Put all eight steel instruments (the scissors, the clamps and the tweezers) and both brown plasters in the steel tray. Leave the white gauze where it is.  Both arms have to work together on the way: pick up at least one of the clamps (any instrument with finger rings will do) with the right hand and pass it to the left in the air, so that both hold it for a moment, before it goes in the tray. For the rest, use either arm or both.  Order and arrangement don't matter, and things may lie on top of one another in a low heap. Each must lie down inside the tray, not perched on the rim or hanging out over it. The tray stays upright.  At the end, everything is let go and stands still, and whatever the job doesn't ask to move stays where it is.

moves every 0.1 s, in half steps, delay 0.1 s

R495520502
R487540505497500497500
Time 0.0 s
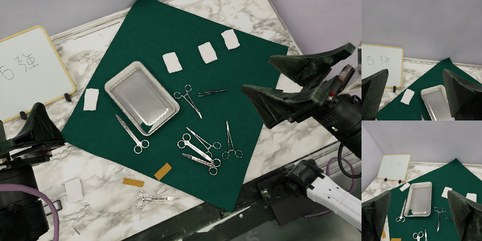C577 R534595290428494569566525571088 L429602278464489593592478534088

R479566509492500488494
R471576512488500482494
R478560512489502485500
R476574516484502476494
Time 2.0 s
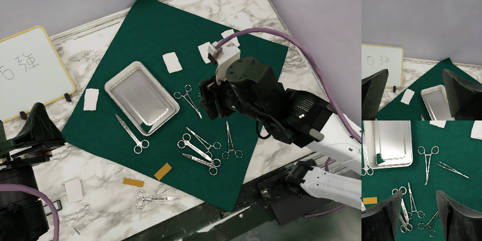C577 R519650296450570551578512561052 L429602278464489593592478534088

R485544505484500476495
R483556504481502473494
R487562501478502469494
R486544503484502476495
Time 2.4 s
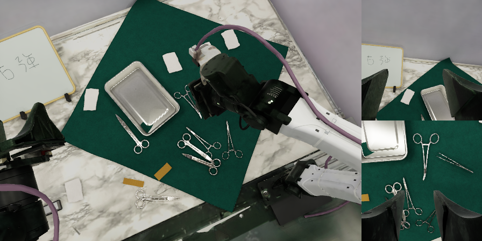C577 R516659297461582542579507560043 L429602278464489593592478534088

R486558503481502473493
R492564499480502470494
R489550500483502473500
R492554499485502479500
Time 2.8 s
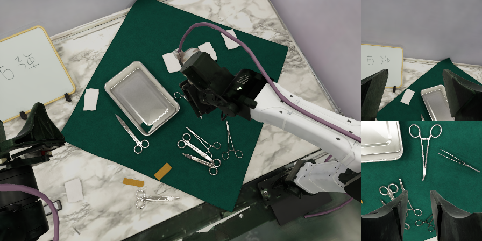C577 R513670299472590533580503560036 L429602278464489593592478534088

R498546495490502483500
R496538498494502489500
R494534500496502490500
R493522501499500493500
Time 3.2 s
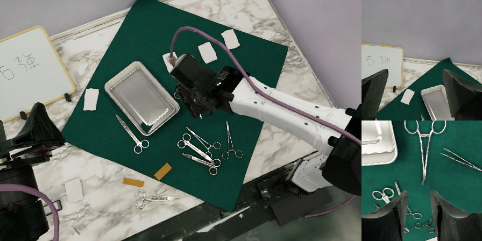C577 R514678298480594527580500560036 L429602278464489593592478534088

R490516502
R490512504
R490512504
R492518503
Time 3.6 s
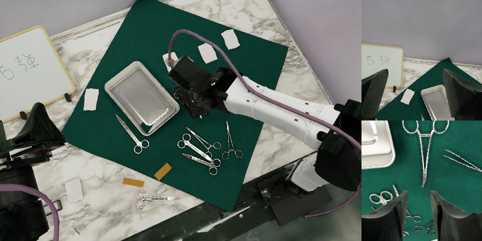C577 R513680299480594527580500560036 L429602278464489593592478534088

R496524498
R500528496
R502528494
R504522495
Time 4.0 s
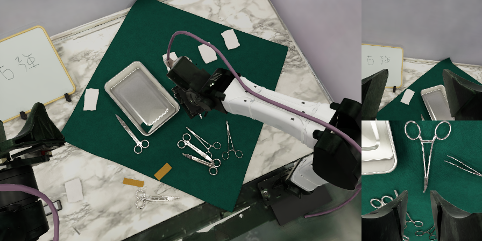C577 R512682299479594528580500560036 L429602278464489593592478534088

R504514495
R505512493
R507510494
R507512494
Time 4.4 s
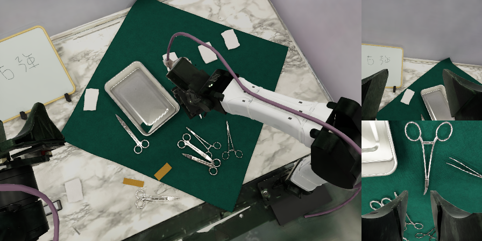C577 R511683299479594528580500560036 L429602278464489593592478534088

R507510494
R504508495
R503504497
hold
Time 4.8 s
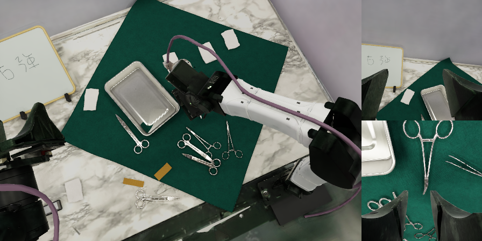C577 R512684299481594528580499560036 L429602278464490593592478534088

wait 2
R499504517
R500508537
R498508536
R490510539
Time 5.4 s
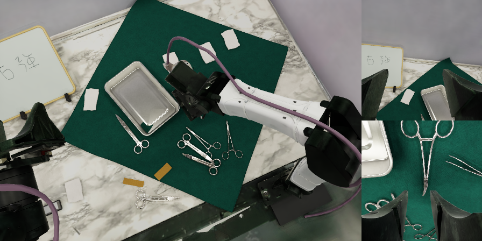C577 R513687299484595526581497559036 L429602278464490593592478534088

R484504539503498508500
R478502536505498509500
R478504532503498508500
R478502528503496508500
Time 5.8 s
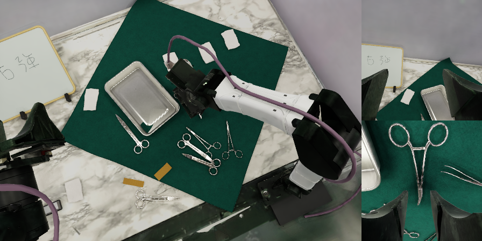C577 R513691302485595526581497558036 L429602278464490593592478534088

R478500528503496508500
R478496526502496510500
R481496525502496510500
R481500525502498510500
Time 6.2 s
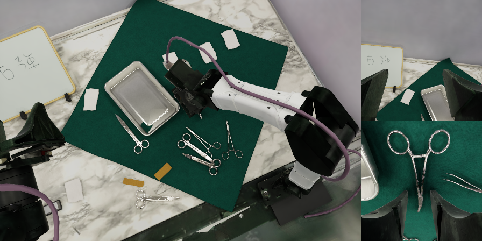C577 R512692303484595527581497559036 L429602278464490593592478534088

R483506521503498508500
R483506519501498507500
R486506518502498505500
R489506515
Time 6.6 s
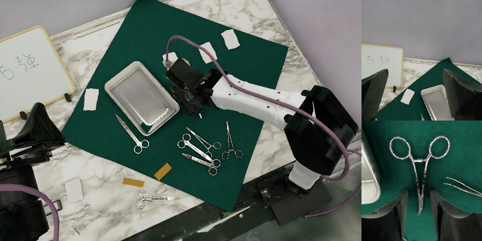C577 R511693304483595527581497559036 L429602278464490593592478534088

R489504515
R489506515
R489506515
R489506515
R492506514
R493506512
R494506510
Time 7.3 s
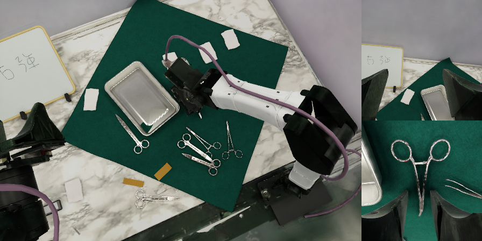C577 R511692304482594528581498559036 L429602278464490593592478534088

R495506511
R495506511
R495506511499498502464
R495506511499498502464
R498506510499498502477
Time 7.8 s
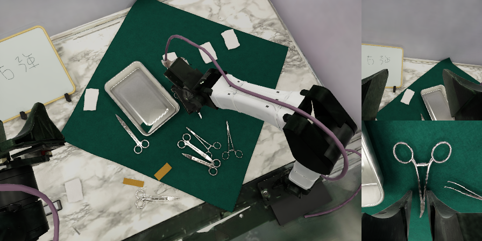C577 R510692305481594528581498559010 L429602278464490593592478534088

R502506505498498499491
R503506503498498499491
R503506503498498499491
R504498506
R506492507
R509488510
R512484512
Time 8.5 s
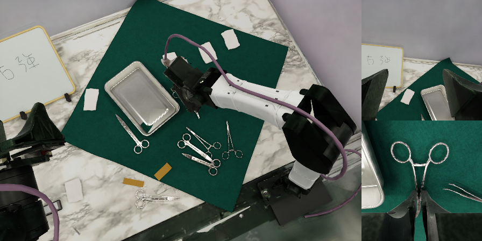C577 R510692306481594528581498559010 L429602278464490593592478534088

R513478510
R512470507
R507450503
R504432502
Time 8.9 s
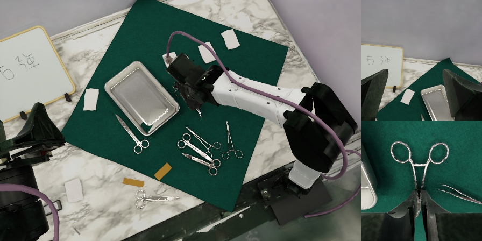C577 R512692307483594528581498559010 L429602278464490593592478534088

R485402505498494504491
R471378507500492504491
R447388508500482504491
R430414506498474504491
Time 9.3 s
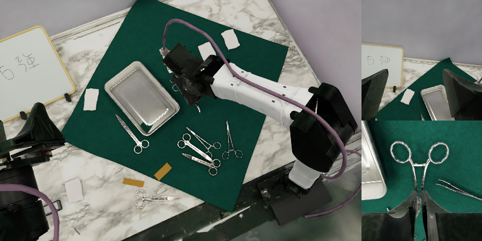C577 R507679311480593530580498560010 L429602278464490593592478534088

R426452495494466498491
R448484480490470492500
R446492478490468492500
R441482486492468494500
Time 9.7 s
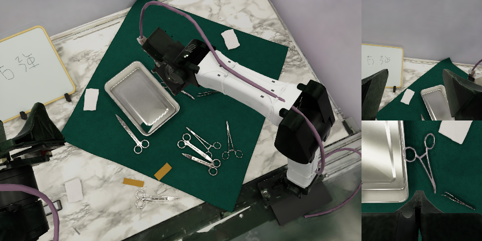C577 R497676313478594527572497569000 L429602278464490593592478534088

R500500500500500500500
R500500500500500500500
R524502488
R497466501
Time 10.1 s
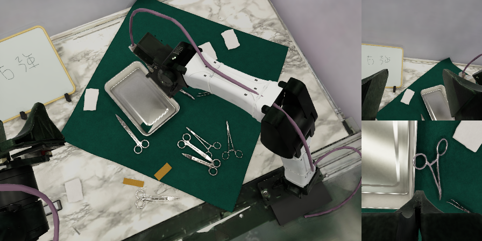C577 R495681312481595523569497572000 L429602278464490593592478534088

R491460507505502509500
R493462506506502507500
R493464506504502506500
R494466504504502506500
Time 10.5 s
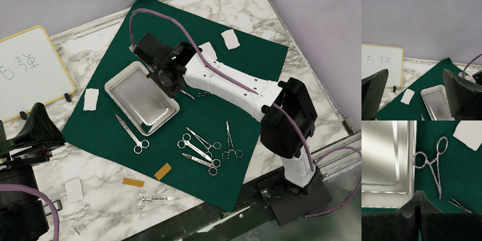C577 R494680313479595524569497572000 L429602278464490593592478534088

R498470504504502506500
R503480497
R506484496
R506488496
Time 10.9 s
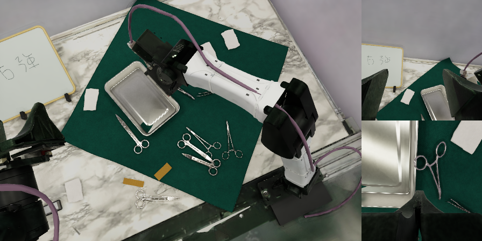C577 R493677314477594526569497572000 L429602278464490593592478534088

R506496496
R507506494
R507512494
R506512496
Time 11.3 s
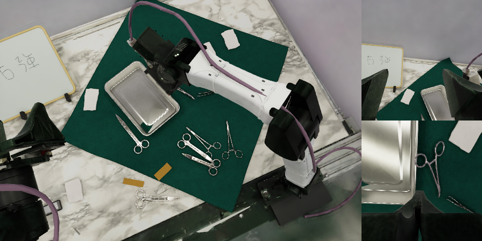C577 R493675313476594526570498572000 L429602278464490593592478534088

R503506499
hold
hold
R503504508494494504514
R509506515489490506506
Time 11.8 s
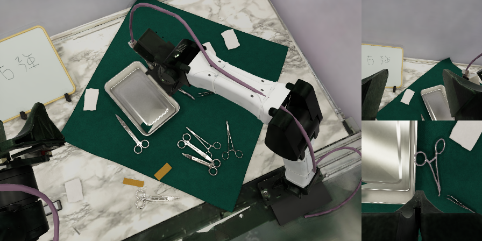C577 R494676313477594526570497572001 L429602278464490593592478534088

R514508519479482513508
R513508521472474521500
R510510517466468525509
R502510512462462530507
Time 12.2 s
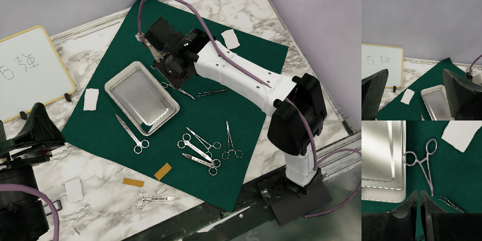C577 R499676318470594516566508574009 L429602278464490593592478534088

R496512509461458531511
R493520506458456532507
R492524494466464525500
R494522489467466523505
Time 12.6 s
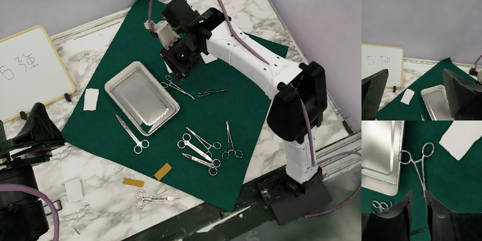C577 R501675323458591498554527580020 L429602278464490593592478534088

R493518486469468522505
R489512491471470523500
R492514492473474519500
R500518494473478517500
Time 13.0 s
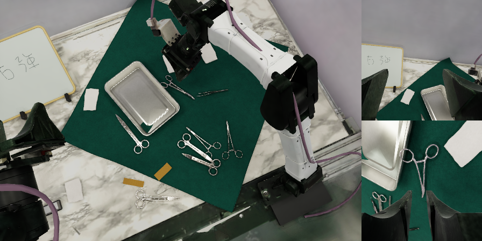C577 R501676324452587485543538582024 L429602278464490593592478534088

R504518495474480515500
R499516491477484514500
R496514490482486512500
R492514484485490509500
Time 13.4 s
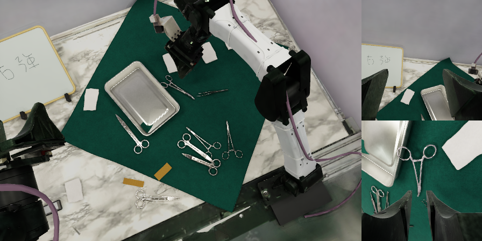C577 R503676326450584478538544582024 L429602278464490593592478534088

R489512485488492508500
R488512488488492508500
R488514488488494508500
R489514489491494507500
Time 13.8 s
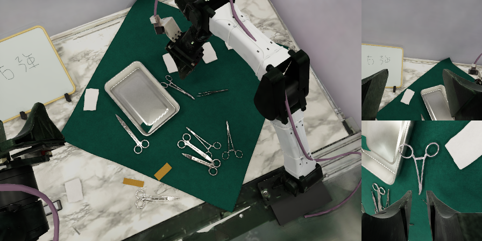C577 R502676325449583475535546582024 L429602278464490593592478534088

R494512489491496505500
R496504494
R500502496
hold
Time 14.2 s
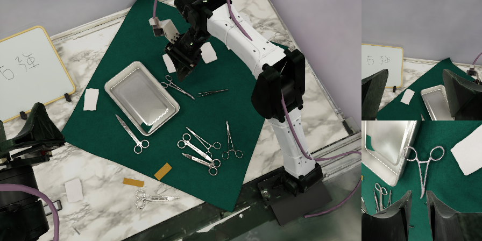C577 R502678323448580471532550580024 L429602278464490593592478534088

hold
R500498504
R500498504
R500498504
R500498504
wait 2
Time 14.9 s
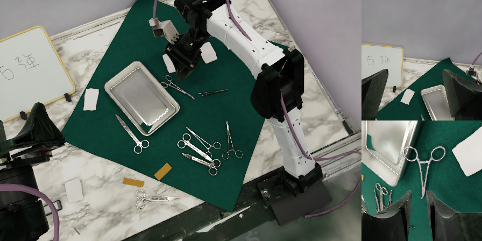C577 R501678324448580471532550580024 L429602278464490593592478534088

hold
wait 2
R504520495501500498505
R506536490501500498505
R506538490
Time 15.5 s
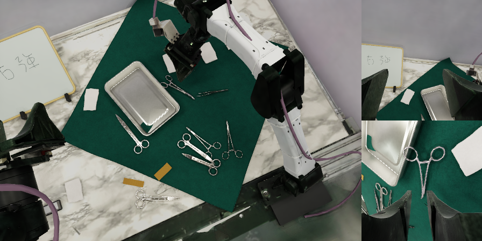C577 R502680323448580470533551580028 L429602278464490593592478534088

R499532491
R487514501509500504500
R483514499509500504500
R486508498508502501500
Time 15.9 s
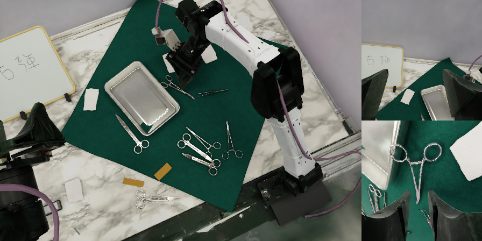C577 R503687322449580469533552579029 L429602278464490593592478534088

R486504498508502501500
R483502495506500500500
R482502492506500500500
R484502491506500500500
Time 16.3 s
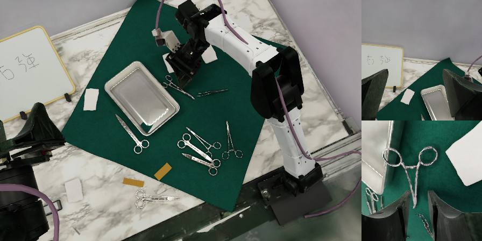C577 R502688322449580469534552579029 L429602278464490593592478534088

R485506489
R485508489
R486502492
R488498493
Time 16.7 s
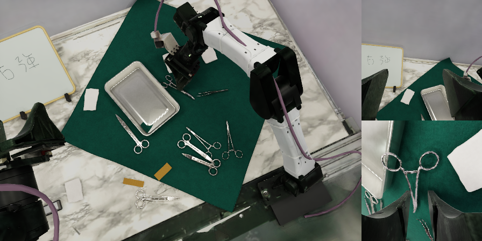C577 R501690321448580470534552578029 L429602278464490593592478534088

R488498493
R490498494506498500500
R490498494506498500500
R490498494506498500500
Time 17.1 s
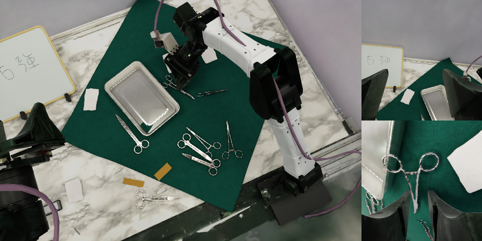C577 R501690321448580470535552578029 L429602278464490593592478534088

R490498494504498500500
R493498495
R497498497
hold
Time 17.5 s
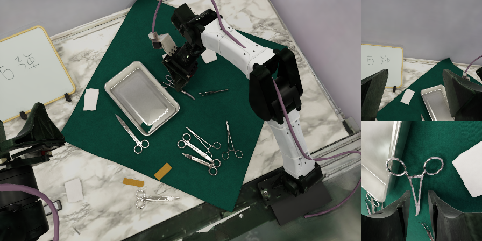C577 R499690320448580470534551579029 L429602278464490593592478534088

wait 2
R497502497506500496491
R493504495511500494491
R492504494511500494493
R491504496511500494500
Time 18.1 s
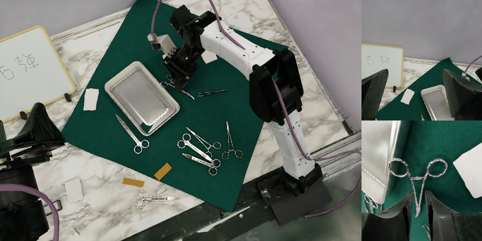C577 R499691319450582473534547581020 L429602278464490593592478534088

R491506501510502496500
R496506505508502497500
R498506506
R498504506
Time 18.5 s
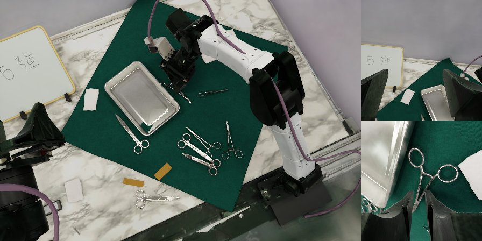C577 R498691319452584476536544583020 L429602278464490593592478534088

R498504506
R498504506
R498504506
R498504504
R498504504
R500502504509508495500
R501502503515514489500
R504500502524522484500
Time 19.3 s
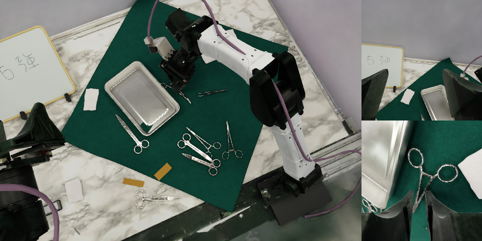C577 R498691319452586480538541583020 L429602278464490593592478534088

R506498502527528481500
R507498503528534479506
R507494505529536477506
R507492509529538477506
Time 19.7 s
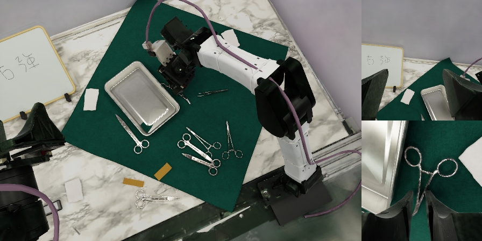C577 R498691317459591497550525583025 L429602278464490593592478534088

R512490512531538478500
R510494513521530485500
R509498515514522493500
R506502518507514499500
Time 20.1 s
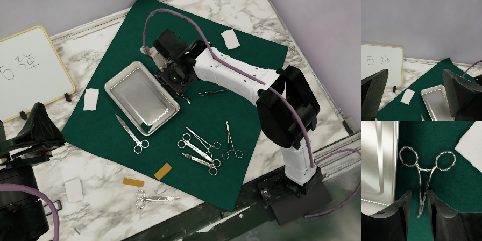C577 R498692316469594512561511578026 L429602278464490593592478534088

R502508516504510500500
R503508514503506499500
R504508512
R503508508
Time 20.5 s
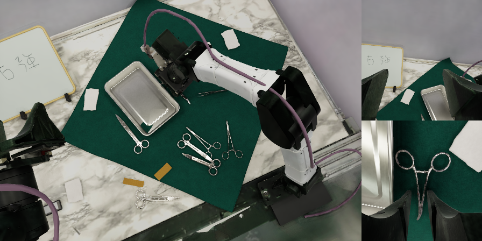C577 R498692318469594515563509577026 L429602278464490593592478534088

R504508506
R503508503
R503508503
R503508503
R503508503
